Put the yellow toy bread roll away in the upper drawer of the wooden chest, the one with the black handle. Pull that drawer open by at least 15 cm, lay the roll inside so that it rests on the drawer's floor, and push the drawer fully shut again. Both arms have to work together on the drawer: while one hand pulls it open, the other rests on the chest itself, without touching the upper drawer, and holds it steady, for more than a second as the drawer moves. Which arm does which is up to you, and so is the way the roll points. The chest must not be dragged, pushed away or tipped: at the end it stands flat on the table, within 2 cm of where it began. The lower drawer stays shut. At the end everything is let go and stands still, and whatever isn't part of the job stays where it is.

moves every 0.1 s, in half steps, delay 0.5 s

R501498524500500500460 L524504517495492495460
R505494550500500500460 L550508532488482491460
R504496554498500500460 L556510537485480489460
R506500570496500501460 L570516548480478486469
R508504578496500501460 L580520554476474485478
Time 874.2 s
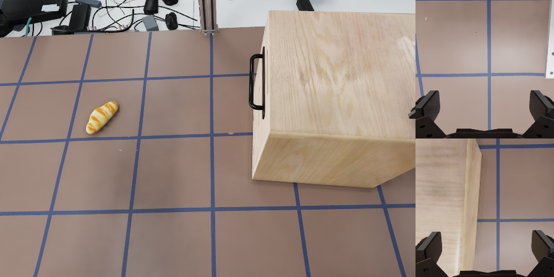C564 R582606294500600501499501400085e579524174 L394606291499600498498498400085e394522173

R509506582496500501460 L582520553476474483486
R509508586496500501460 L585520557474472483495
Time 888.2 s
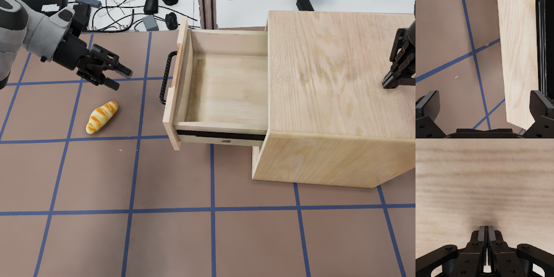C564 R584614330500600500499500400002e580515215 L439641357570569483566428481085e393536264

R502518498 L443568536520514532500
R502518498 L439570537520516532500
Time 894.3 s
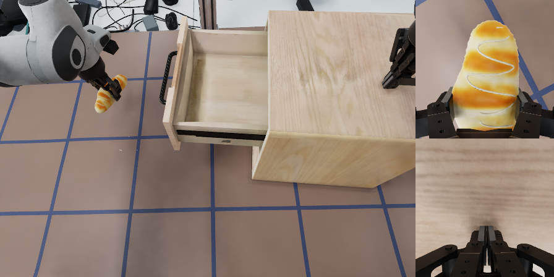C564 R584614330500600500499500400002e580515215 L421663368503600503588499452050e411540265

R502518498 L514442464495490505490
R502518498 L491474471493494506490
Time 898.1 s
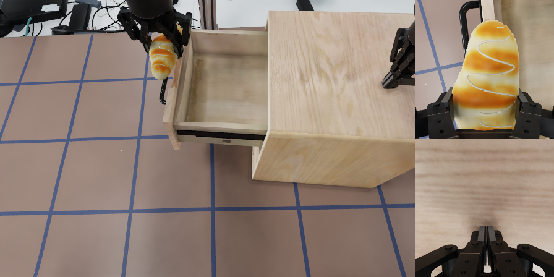C564 R584614330500600500499500400002e580515215 L476608351502600501598499480050e419527245

R502518498 L587542505497492503490
R502518498 L575564505498494502490
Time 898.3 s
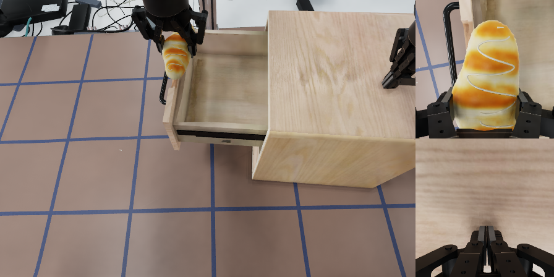C564 R584614330500600500499500400002e580515215 L484607350502600502598499482050e422529246

R502518498 L561578507
R502518498 L542590513
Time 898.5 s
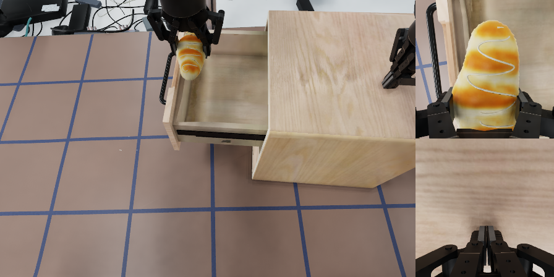C564 R584614330500600500499500400002e580515215 L491608348501600502599499484050e425531247

R502518498 L529596518
R502518498 L519600518
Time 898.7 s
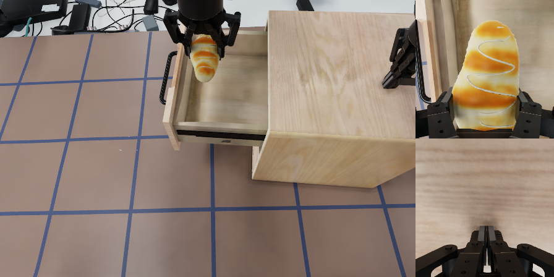C564 R584614330500600500499500400002e580515215 L497609348501600502599499487050e428534249

R502518498 L514604515
R502518498 L510606510
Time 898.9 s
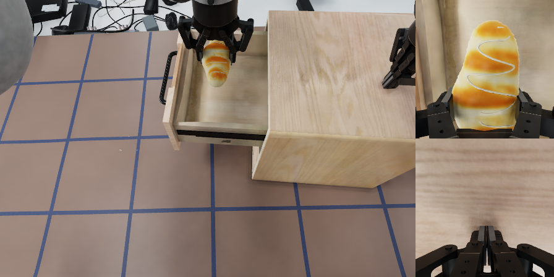C564 R584614330500600500499500400002e580515215 L502616346499600500599501488050e432537250

R502518498 L510592508
R502518498 L510578506499498494490
